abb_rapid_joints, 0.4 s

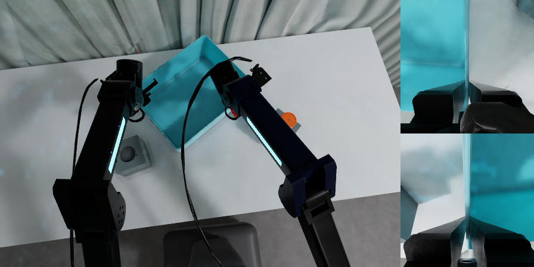R joints 21 155 135 -55 27 74, 556 -126 86, 37 -35 -86, 81 57 12, 3. L joints -7 148 125 -49 -9 -41, 564 215 87, 32 12 -94, -58 81 -9, 3. Camera 245 42 827, 26 -2 -96, -9 -100 0
T_ROB_R: MoveAbsJ [20.7,155.0,134.9,-55.4,27.0,74.4], vmax, fine, tool0;
T_ROB_R: g_MoveTo 3.5;
T_ROB_L: MoveAbsJ [-6.6,147.7,124.6,-49.0,-9.2,-41.3], vmax, fine, tool0;
T_ROB_L: g_MoveTo 3.2;

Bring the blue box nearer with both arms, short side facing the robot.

T_ROB_R: MoveAbsJ [16.8,150.0,130.1,-50.2,22.9,58.4], vmax, fine, tool0;
T_ROB_R: g_MoveTo 0.0;
T_ROB_L: MoveAbsJ [-11.9,136.3,109.3,-47.9,-13.7,-56.9], vmax, fine, tool0;
T_ROB_L: g_MoveTo 0.0;
